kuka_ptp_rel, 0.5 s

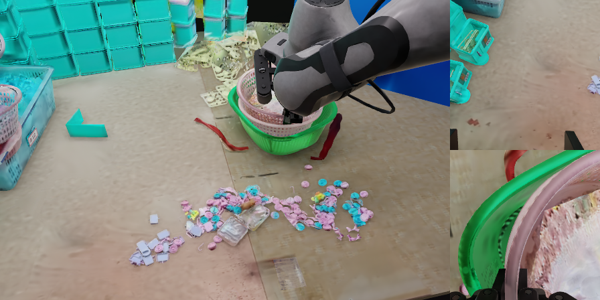R joints -5 27 10 -110 -17 151 -62, 695 -250 136, 28 -4 -96, 94 -19 28, 14. L joints 4 -63 5 -162 2 125 8, 346 352 382, 45 0 -90, -3 -100 -1, 88. Camera 60 45 712, 69 -15 -71, -22 -98 0

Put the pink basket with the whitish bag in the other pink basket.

R: PTP_REL {A1 -0.28, A2 0.01, A3 0.21, A4 0.08, A5 0.95, A6 -0.18, A7 -1.32}
R: GRIP(29.9)
